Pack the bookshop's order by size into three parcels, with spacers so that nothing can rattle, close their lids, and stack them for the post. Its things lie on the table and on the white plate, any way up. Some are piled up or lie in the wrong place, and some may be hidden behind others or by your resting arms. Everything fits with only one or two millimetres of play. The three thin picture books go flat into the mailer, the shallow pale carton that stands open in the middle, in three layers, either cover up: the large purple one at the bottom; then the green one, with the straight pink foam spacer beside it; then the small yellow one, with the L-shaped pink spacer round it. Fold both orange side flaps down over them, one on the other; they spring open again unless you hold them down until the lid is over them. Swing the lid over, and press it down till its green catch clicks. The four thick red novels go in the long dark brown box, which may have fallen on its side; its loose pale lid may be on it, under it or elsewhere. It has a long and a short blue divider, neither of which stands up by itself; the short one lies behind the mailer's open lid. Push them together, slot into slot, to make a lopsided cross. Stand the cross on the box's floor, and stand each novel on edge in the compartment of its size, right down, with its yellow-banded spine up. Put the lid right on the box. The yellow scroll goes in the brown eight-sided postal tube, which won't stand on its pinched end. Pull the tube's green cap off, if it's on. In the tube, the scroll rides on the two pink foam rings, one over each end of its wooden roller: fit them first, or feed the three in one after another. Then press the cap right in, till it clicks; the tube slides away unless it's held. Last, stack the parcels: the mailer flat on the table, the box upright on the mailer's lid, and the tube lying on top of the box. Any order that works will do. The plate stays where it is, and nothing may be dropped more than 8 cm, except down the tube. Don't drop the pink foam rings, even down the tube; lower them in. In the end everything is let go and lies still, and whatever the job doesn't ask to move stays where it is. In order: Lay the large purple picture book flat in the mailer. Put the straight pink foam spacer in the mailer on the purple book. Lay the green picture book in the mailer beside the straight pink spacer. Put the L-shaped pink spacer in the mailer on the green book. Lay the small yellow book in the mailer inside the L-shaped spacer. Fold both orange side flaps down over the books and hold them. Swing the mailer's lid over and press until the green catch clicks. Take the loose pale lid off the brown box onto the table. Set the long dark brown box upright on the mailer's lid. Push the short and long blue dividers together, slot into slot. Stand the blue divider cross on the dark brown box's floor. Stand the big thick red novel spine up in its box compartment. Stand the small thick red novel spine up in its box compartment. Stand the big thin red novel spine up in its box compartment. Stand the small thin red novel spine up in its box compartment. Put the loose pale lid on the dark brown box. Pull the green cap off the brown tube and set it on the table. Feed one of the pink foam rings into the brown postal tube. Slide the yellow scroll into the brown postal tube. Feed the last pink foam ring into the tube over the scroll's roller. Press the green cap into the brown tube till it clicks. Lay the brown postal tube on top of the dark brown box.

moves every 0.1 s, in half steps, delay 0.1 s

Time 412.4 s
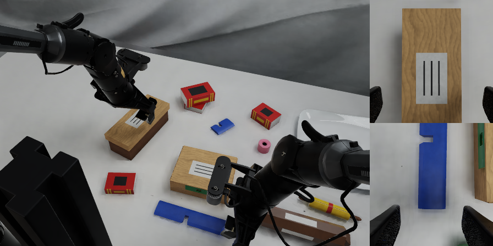C545 R522641324467594511530500595059 L470630387518594530584501446097

hold
hold
hold
L505524509
L510550516
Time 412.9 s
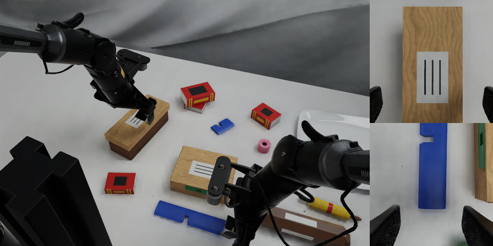C545 R522641324467594511530500595059 L469631387517594529585501447097

L512558521
L512550521
L510532516
L508518510
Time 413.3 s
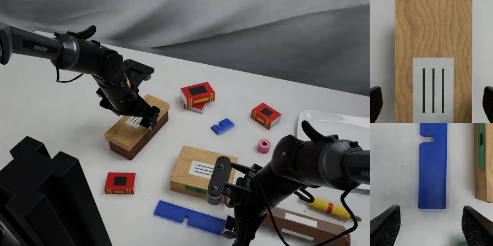C545 R522641324467594511530500595059 L470639389517595527585501447097

L504508507503500497495
L504502505503500497495
L503500503
hold
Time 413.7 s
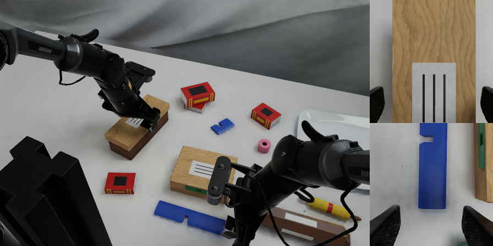C545 R522641324467594511530500595059 L471641390517595528584501446093

hold
hold
L500502500500500500494
L500500500500500500494
